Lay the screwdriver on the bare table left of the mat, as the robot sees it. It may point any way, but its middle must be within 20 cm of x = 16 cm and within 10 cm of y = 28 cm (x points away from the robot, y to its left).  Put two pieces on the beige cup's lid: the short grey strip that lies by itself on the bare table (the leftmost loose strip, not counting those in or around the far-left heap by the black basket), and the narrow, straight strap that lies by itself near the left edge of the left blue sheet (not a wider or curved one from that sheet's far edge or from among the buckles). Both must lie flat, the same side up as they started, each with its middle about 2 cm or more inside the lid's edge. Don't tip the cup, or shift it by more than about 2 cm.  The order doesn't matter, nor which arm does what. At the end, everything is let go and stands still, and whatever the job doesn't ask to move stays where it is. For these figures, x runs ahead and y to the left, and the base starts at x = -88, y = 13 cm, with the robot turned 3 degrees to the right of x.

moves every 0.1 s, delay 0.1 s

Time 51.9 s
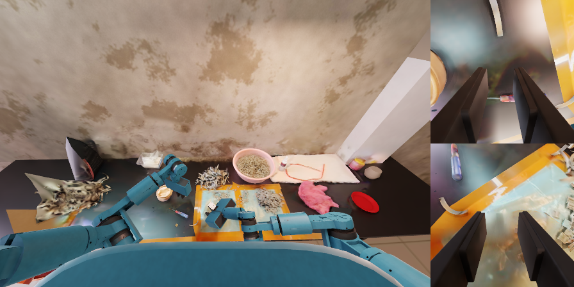C540 R491699341449576540561500579029e604632298 L450698362500600500590500457023e408634301 E500541

R514500499 L512500496500503500500
R514499500500502500500 L512501496500503500500
R514499500500503500500 L512501496500504500500e499498503
R514500500500503500500 L511501496500504500500e497497504
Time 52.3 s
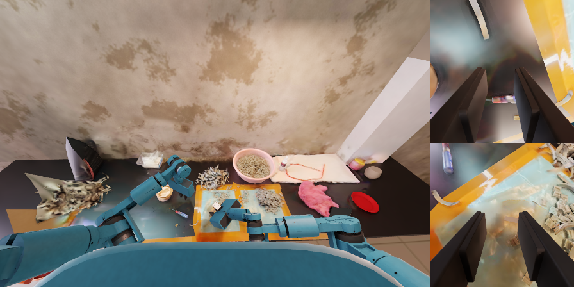C541 R497699341450576541564500577029e609633295 L456698360501600500588499452023e410633302 E500541

R513500500 L509500497
R512500499500502500500 L510501497500502500500
R513500500500503500500 L511501496500504500500
R514500499500503500500 L511500496500504500500
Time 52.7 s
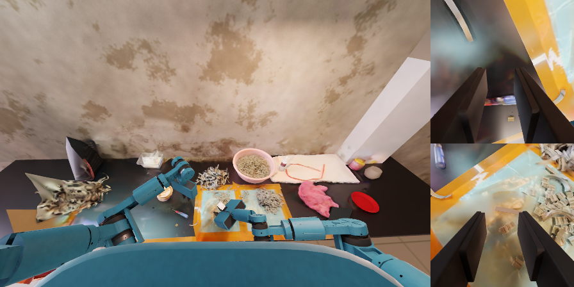C541 R503699341452576543567500574029e614634293 L459699359500600500586500448023e411632303 E500541

R514499499500503500500 L512501496500503500500e500497504
R514500500 L512501496500503500500e499496505
R514500500500502500500 L512500497501503500500
R515500500500503500500 L512500496501503500500
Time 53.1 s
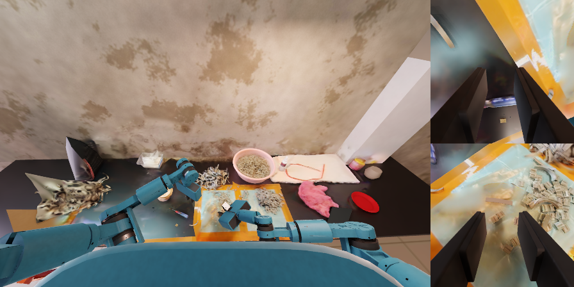C541 R509698341454576545570500572029e618635291 L464699358500600500583500444023e413631304 E500541

R512500499500503500500 L510501496500503500500
R512500499 L510501497500503500505
R513499499499502500500 L511501496500503500505
R515499500500503500500 L511501496500503500500
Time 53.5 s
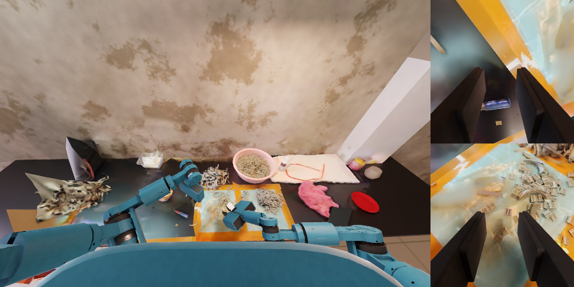C541 R515698341456576547572500569029e622636288 L469699356500600501581500441028e416631304 E500541

R514500500500503500500e508505489 L512501496500503500500
R514500499 L512502496500503500500
R513500499500502500500 L512501496500504500500
R514500500500503500500 L512501496500504500500
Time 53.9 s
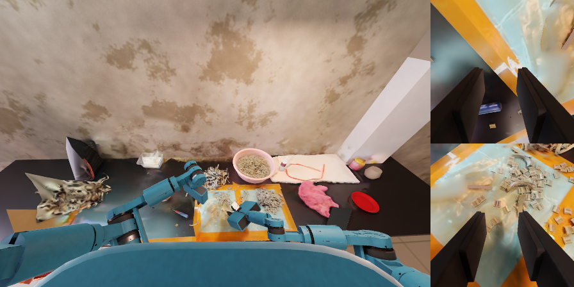C541 R521697341457576548575500566029e626636285 L474699354500600501578500437028e419630304 E500541

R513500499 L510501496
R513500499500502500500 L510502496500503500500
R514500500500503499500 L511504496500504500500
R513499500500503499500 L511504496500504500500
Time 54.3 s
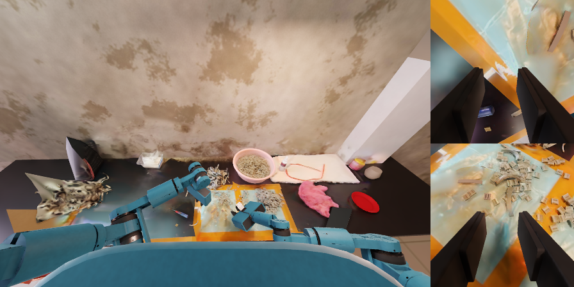C541 R527697340460577550577500563029e630636282 L479700353500600501575500434028e422629304 E500541

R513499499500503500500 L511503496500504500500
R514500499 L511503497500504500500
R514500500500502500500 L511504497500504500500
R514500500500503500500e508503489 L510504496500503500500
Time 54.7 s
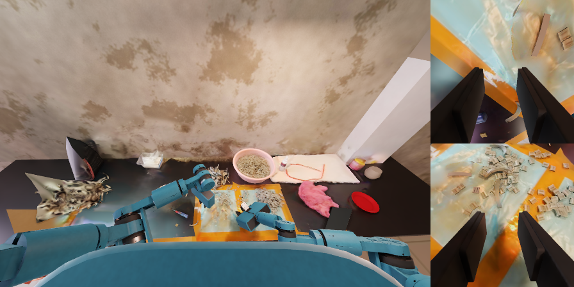C541 R532697340461577552580500560029e634636279 L484702351500600501571500429028e425629303 E500541

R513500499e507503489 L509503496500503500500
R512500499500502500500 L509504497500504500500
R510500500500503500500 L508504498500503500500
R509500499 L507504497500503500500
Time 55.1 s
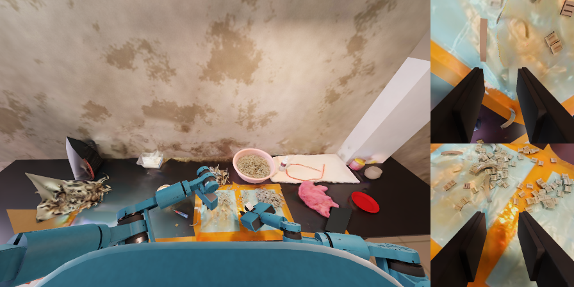C541 R537696340463576553582500557029e637636276 L487703350500600501568500426028e428628303 E500541

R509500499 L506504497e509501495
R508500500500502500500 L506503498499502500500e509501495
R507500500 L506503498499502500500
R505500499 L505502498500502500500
